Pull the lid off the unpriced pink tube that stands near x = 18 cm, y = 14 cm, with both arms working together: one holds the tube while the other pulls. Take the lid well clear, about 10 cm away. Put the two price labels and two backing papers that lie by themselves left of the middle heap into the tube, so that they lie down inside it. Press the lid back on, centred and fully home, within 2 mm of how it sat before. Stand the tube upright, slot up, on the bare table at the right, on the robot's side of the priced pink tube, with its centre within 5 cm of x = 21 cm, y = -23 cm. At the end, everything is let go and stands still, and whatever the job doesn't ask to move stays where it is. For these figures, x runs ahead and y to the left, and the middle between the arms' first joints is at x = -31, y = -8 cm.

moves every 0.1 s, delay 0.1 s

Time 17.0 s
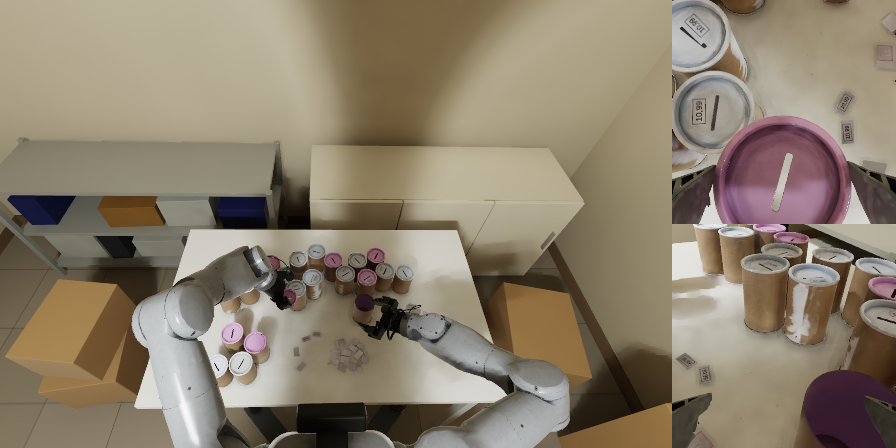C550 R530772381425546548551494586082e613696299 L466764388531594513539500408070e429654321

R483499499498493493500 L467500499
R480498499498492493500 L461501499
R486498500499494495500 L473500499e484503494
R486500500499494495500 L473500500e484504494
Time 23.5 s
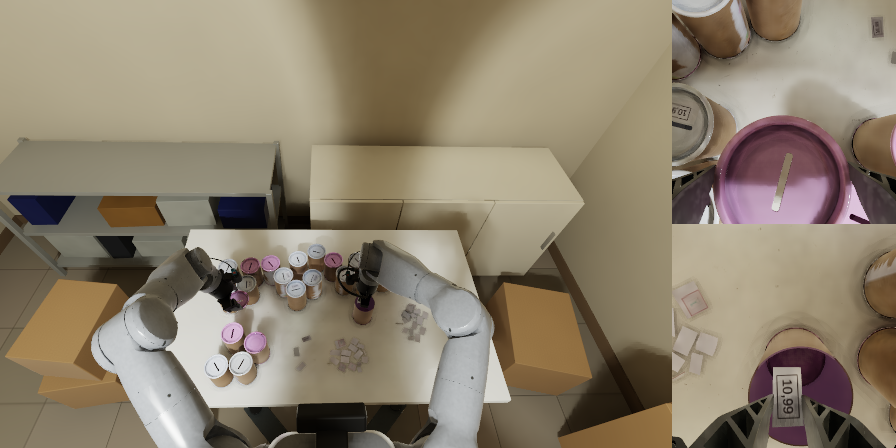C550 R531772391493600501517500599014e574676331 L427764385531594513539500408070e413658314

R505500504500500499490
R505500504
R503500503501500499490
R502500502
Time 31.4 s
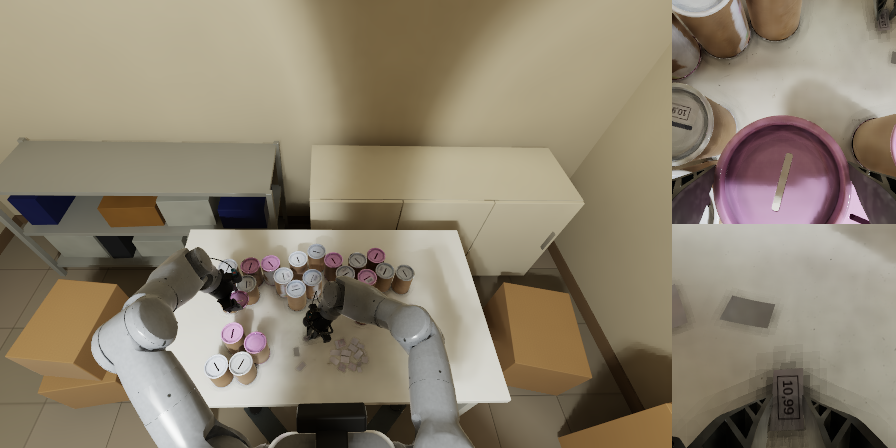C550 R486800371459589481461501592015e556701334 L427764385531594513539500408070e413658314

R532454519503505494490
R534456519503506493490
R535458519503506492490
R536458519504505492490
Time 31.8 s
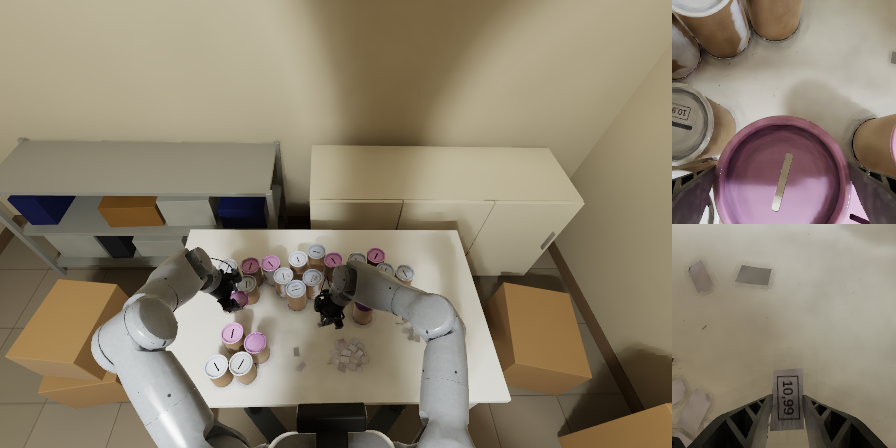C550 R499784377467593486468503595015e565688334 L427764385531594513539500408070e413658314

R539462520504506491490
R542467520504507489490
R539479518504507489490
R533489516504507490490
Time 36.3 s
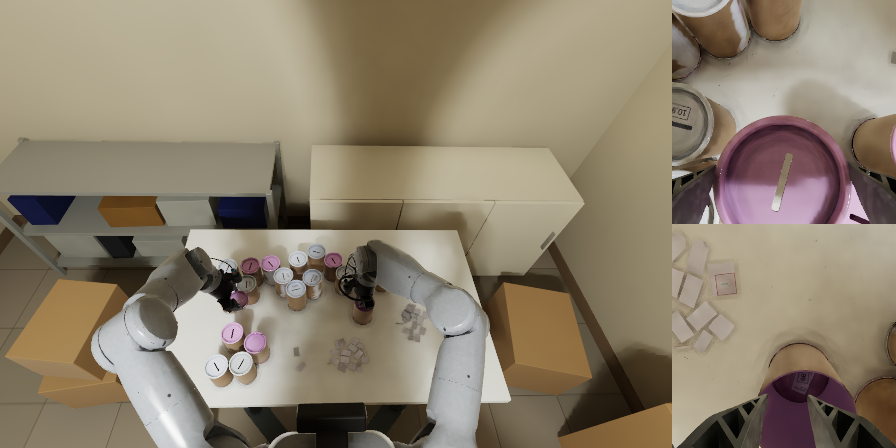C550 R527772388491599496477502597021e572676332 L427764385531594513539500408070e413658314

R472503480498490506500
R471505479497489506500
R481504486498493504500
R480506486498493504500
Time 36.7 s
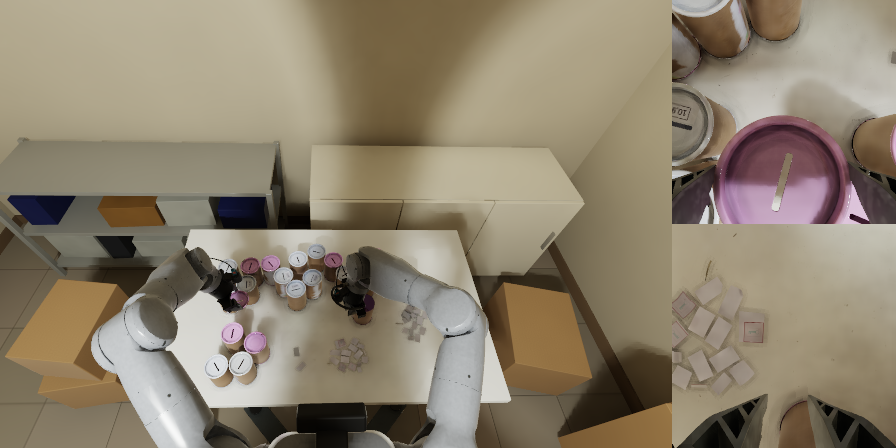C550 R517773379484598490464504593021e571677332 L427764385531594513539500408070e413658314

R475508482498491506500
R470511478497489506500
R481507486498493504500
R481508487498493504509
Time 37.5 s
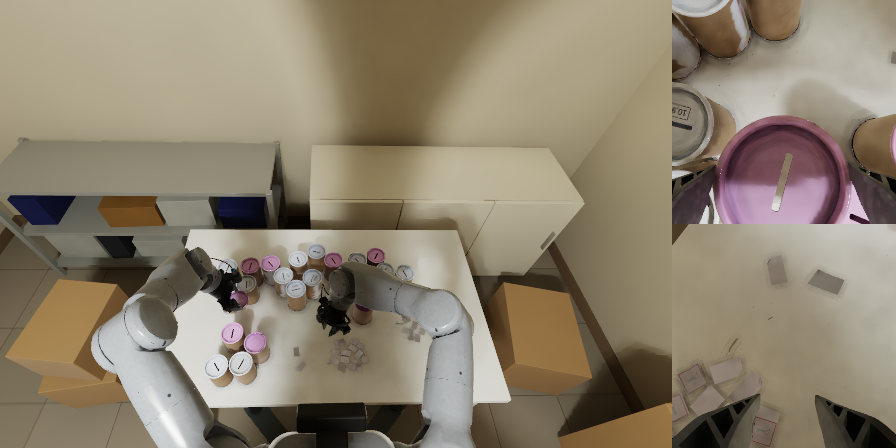C550 R500781365475594478443504582029e566683334 L427764385531594513539500408070e413658314

R476512484498490505500
R473514480497490505500
R480510486498493504500
R484508489499494503500
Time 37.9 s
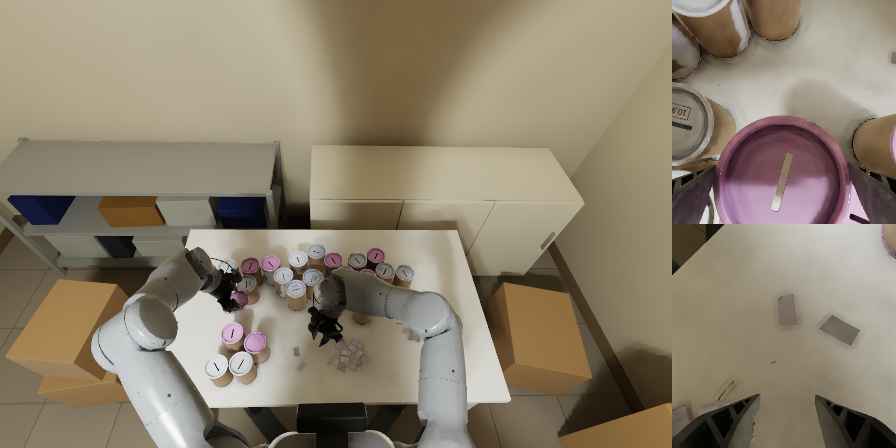C550 R492786359473592471433503574029e561688335 L427764385531594513539500408070e413658314

R485507490499494503500
R485507490499495504500
R488506492499496503500
R490505494499497502500
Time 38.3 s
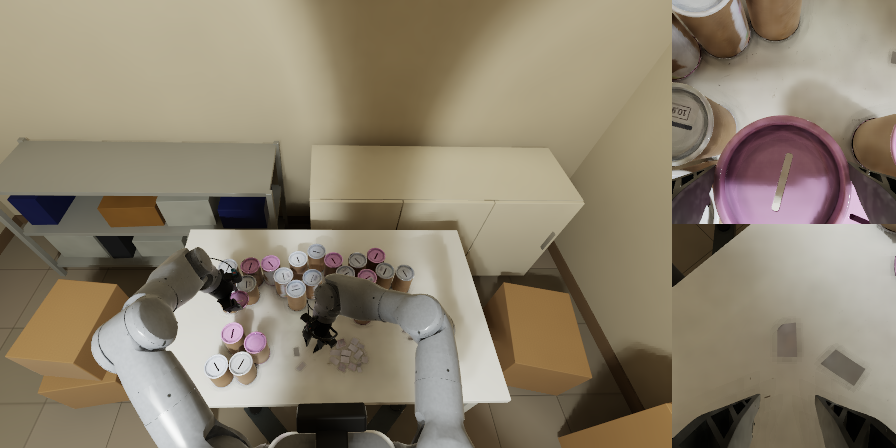C550 R487789355471590468428501569029e558691336 L427764385531594513539500408070e413658314

R491503495499497502500
R494502496499497501500
R495502497
R494502497500498501500
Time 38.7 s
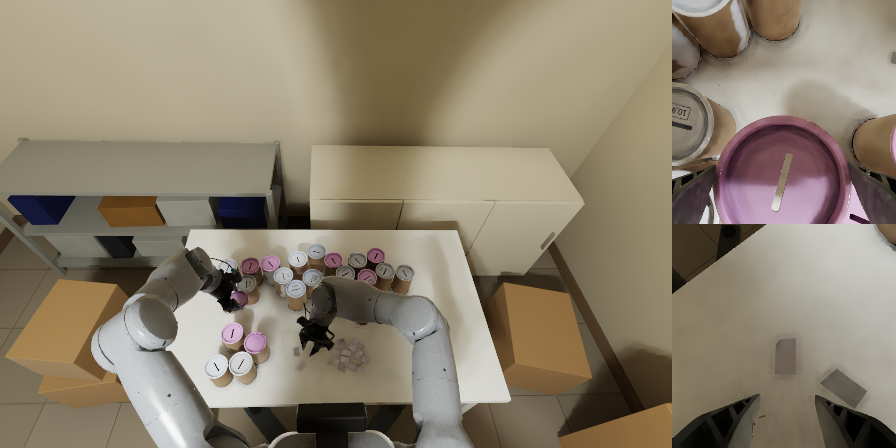C550 R484790353471589465425501567029e556693336 L427764385531594513539500408070e413658314

R494502496
R494502497500498502500
R496501498
R497500499
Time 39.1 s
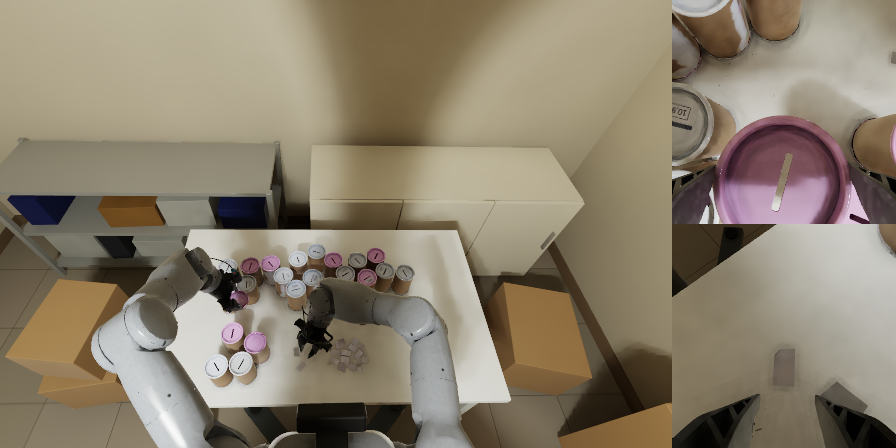C550 R483791351470589464424501565029e555694336 L427764385531594513539500408070e413658314

R498499500
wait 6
R498513495500503500500
R497526491500506500500
R498529487499504499500
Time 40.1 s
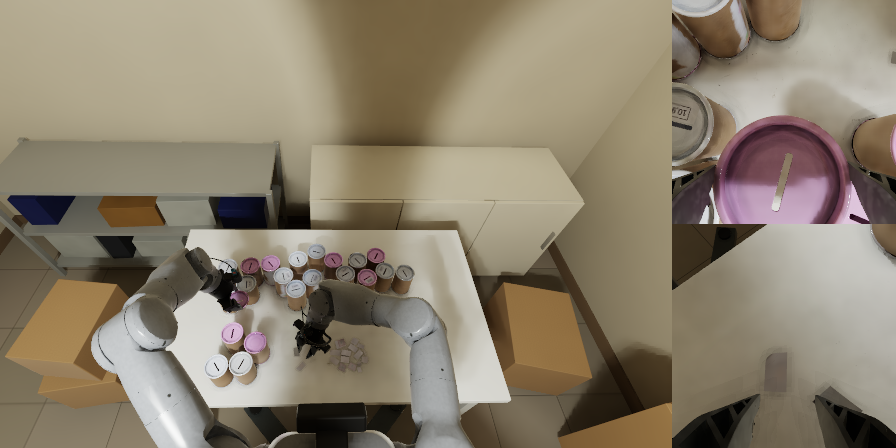C550 R481794351468588466426499567029e555695335 L427764385531594513539500408070e413658314

R497524489
R496517493
R498512495
R500509498
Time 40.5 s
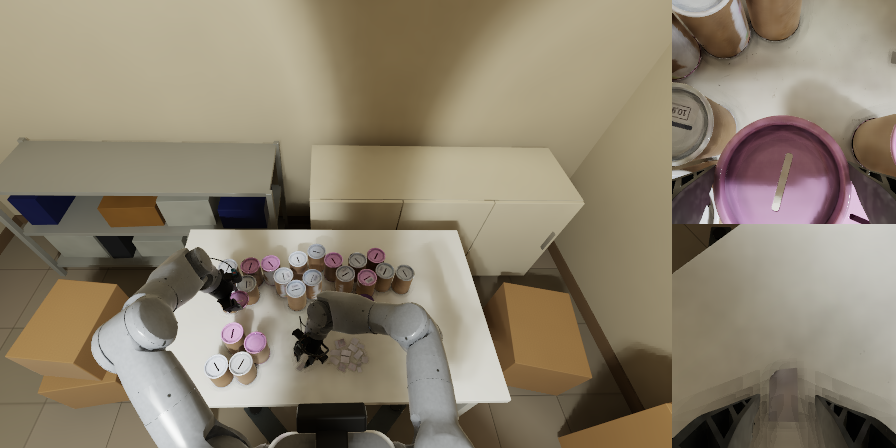C550 R480802347468588466427500568029e553700335 L427764385531594513539500408070e413658314

R501509499
R501506500500500500477
R501503499500500500477
R502502499499500499489
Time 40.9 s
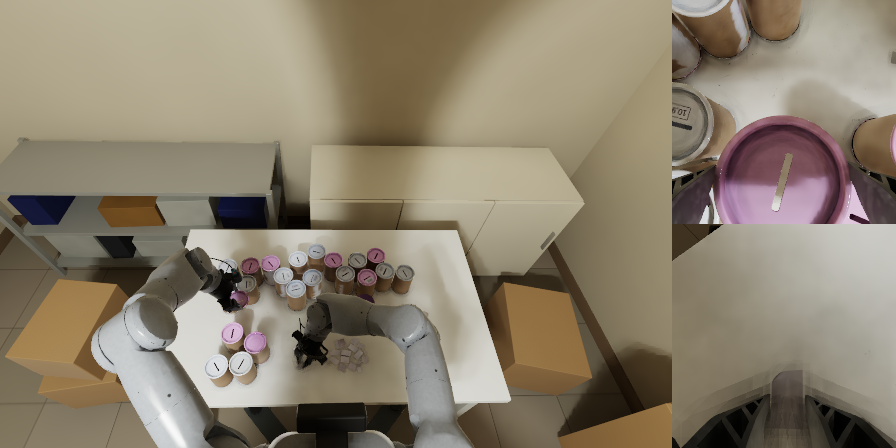C550 R479804347467588466427499568017e552702334 L427764385531594513539500408070e413658314

R502502499499500499492
R502502499500500500492
R502502499500500500492
R505488503
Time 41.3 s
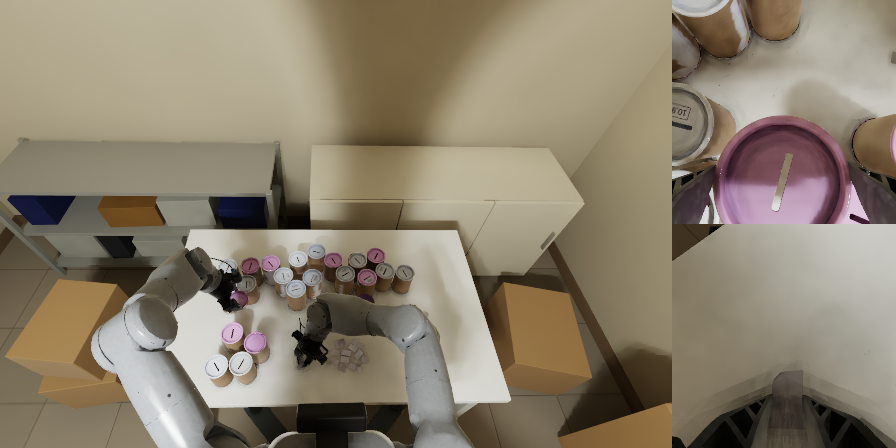C550 R479804347467588466427499569015e553701334 L427764385531594513539500408070e413658314

R508475506
R519464521502505497490
R528461532503509494490
R534462539504510494490
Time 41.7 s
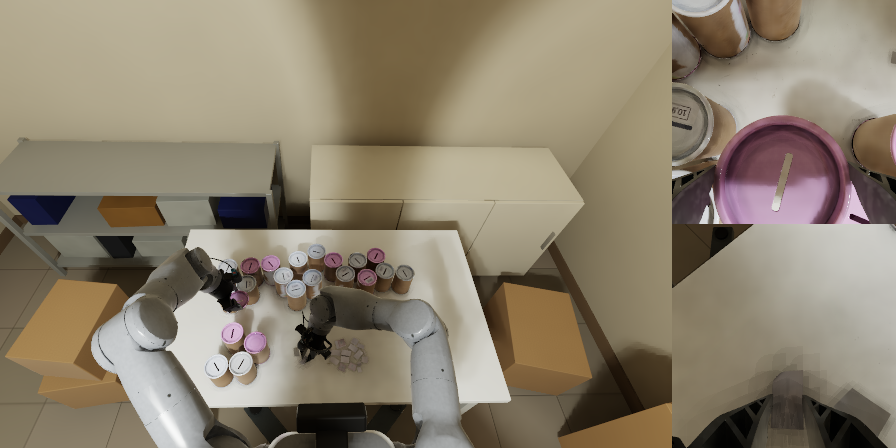C550 R484795351469589467430502571015e557695335 L427764385531594513539500408070e413658314

R534465539505511494490
R536466539504512493490
R535465538504511493490
R536466540505512493490
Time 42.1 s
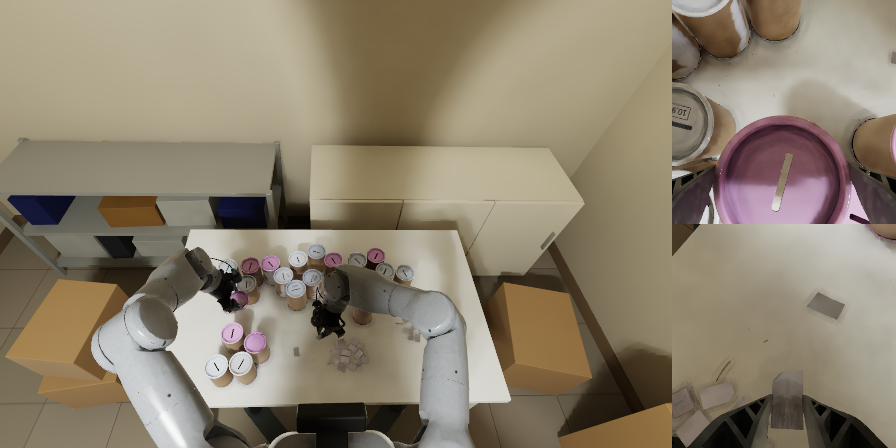C550 R497781366474594477441504581015e564685335 L427764385531594513539500408070e413658314

R538468538505513492490
R537477531504513492490
R533486524504513492490
R528492517503511493490
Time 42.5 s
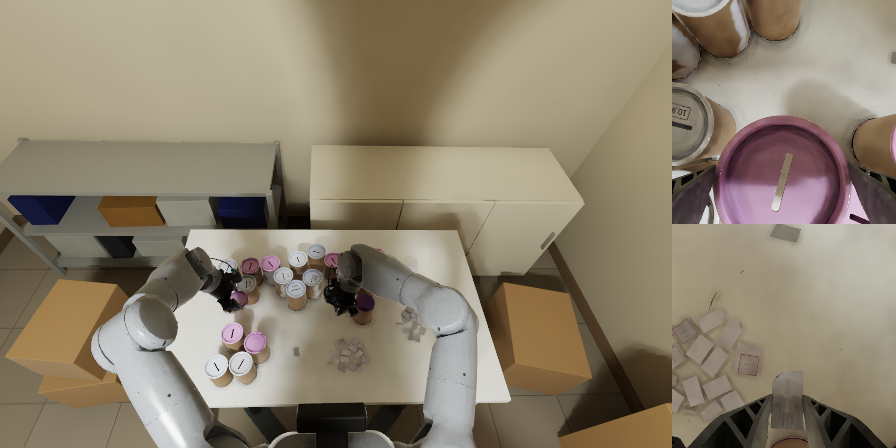C550 R511771380481597487457504590015e568678333 L427764385531594513539500408070e413658314

R530495515504511493490
R532497515504512492490
R526498510503510494490
R520501510502506497490
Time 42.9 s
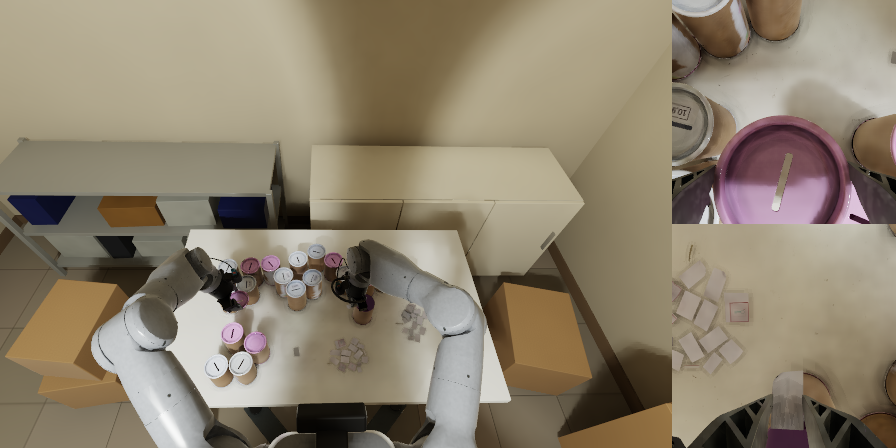C550 R521770385489599494471502596015e570675332 L427764385531594513539500408070e413658314

R518503510501504498490
R516504509501503498490
R512504506500502498490
R510503504500502499490
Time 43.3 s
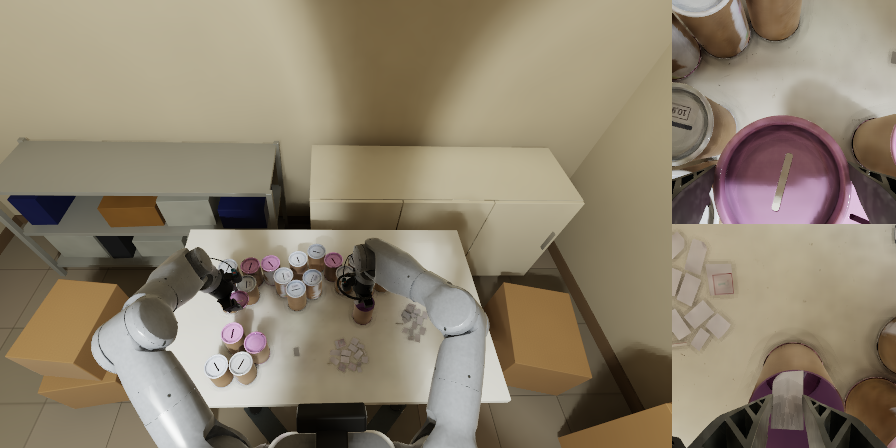C550 R528771390493600498477500597015e572675332 L427764385531594513539500408070e413658314

R508502503
R507502503500502499490
R507502503
R507502503
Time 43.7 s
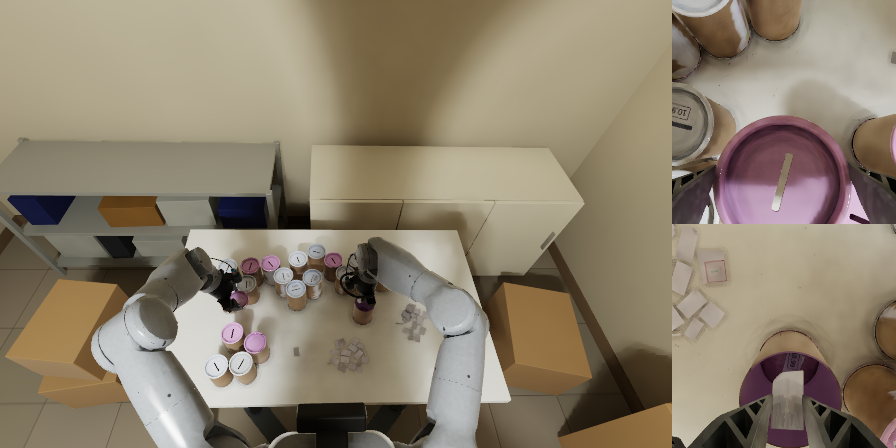C550 R531771392494600499479500598015e572676332 L427764385531594513539500408070e413658314

R506502503500501499490
R506502502
R504501501
R502500500
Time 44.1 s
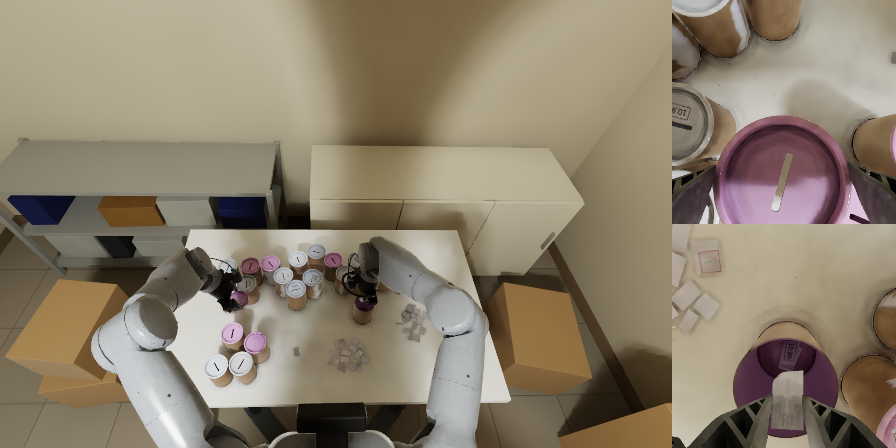C550 R533772393495600499480500598015e572677332 L427764385531594513539500408070e413658314

hold
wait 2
R502515499
R503529499
R502535497
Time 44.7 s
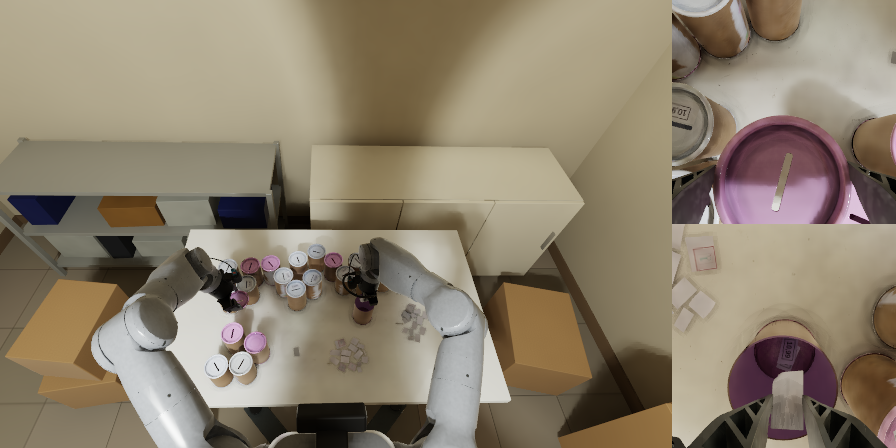C550 R533775393495600499481500598015e571679332 L427764385531594513539500408070e413658314

R500533497
R499523498
R500515499
R500507501500500500514
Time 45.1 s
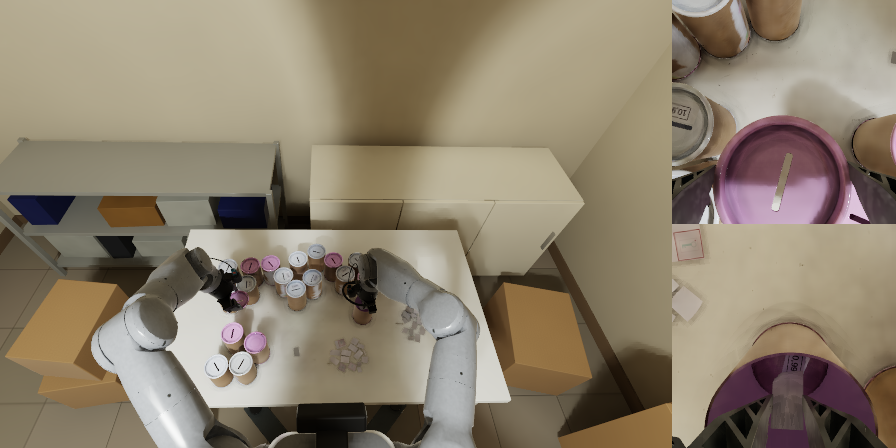C550 R534786392495600499481500598015e570685334 L427764385531594513539500408070e413658314

R500503500500501500506
hold
hold
hold
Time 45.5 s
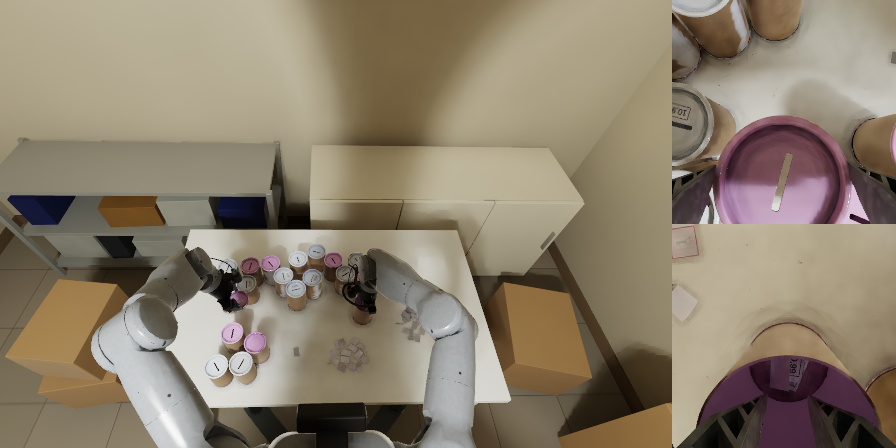C550 R534787393495600499481500598021e569686334 L427764385531594513539500408070e413658314

hold
hold
R500485500
R500471500
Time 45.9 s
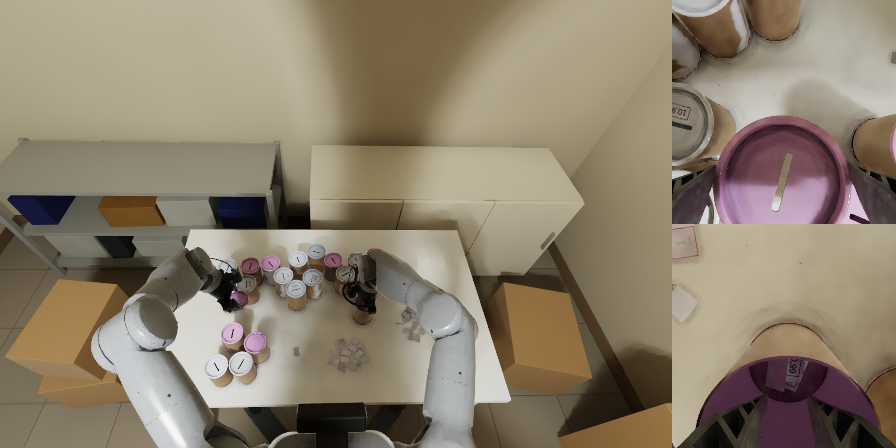C550 R534787392495600498481501598021e570685334 L427764385531594513539500408070e413658314

R500462503
R499462502
R488473495503508502500
R477482488504515504500
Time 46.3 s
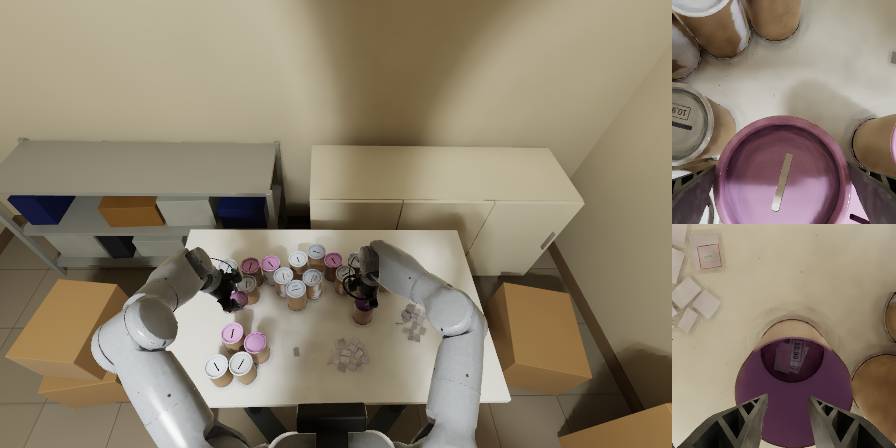C550 R533774392495600499484500599021e573678332 L427764385531594513539500408070e413658314

R473493482503516506500
R473499483503517506500
R473504481503517505500
R472506480503517505500
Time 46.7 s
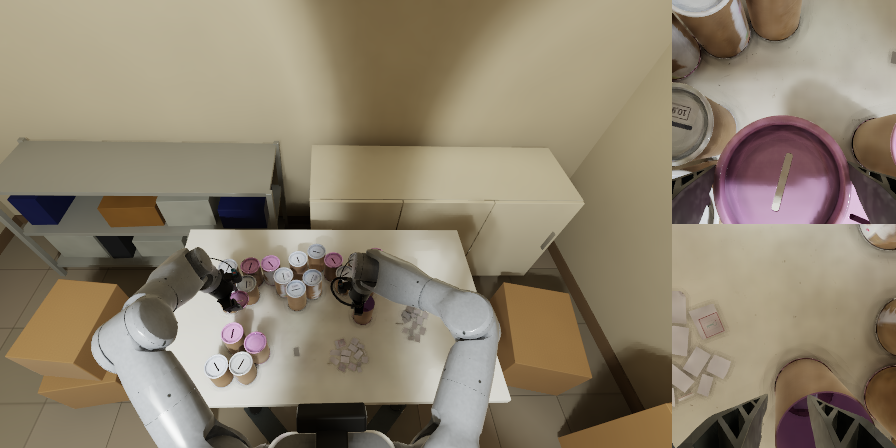C550 R522772385489599507510494599021e579677330 L427764385531594513539500408070e413658314

R472507480502517506500
R473507480502517506500e510521496
R473509479502517506509e507523497
R474509480503516505509
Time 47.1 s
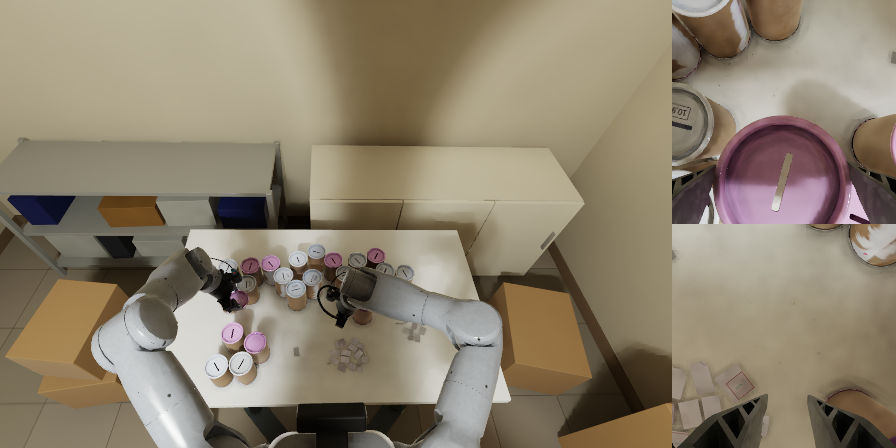C550 R511774378484597516537491592023e584686328 L427764385531594513539500408070e413658314

R473512480503517505505
R472513479502517505500e494517502
R471514479502517506500e488505506
R473512481503516504500
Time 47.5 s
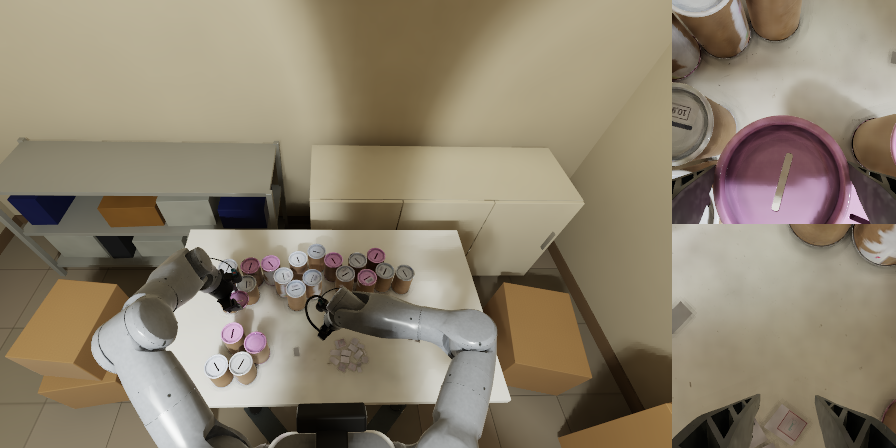C550 R501779371482595525562492578029e583696328 L427764385531594513539500408070e413658314

R473512482503516504500
R471514480503516505500
R471514480503516506500
R471514479502516506500
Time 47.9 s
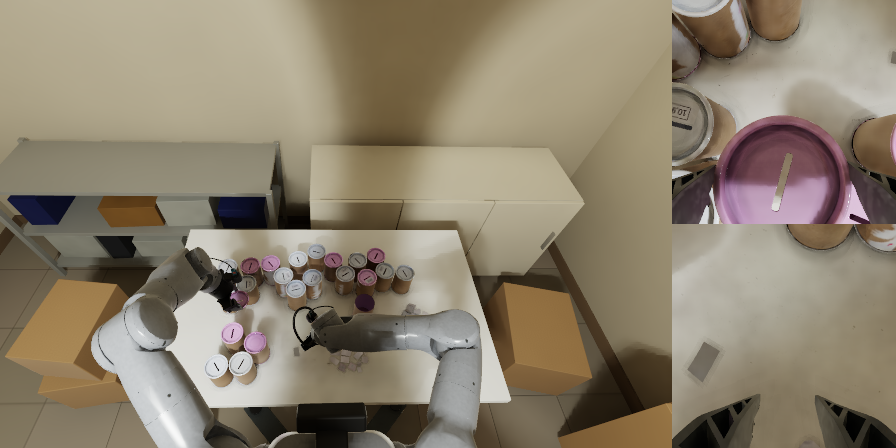C550 R491784365484592535581492559029e576701330 L427764385531594513539500408070e413658314

R473513480502515505500
R476510483501512504500
R480508486501510503500
R488504493501506502500
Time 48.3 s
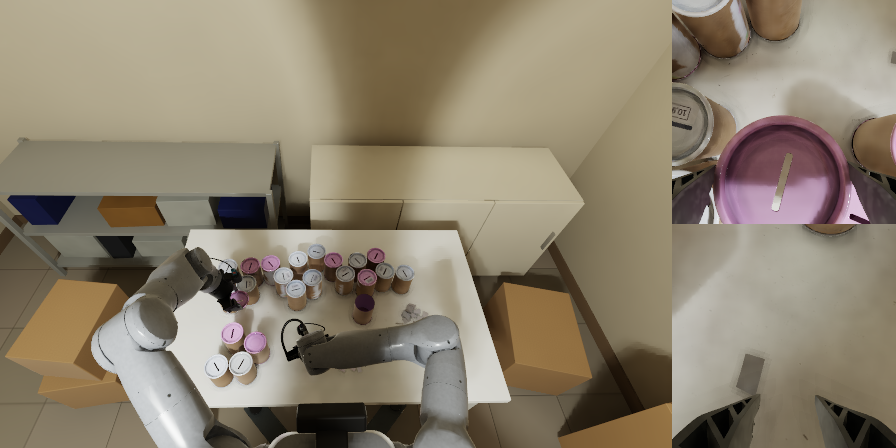C550 R483788358486590541592496540029e568709330 L427764385531594513539500408070e413658314

R489504493500504502500e489501503
R491503496501506502500e488499503
R491503495502504501500
R492503496501503501500
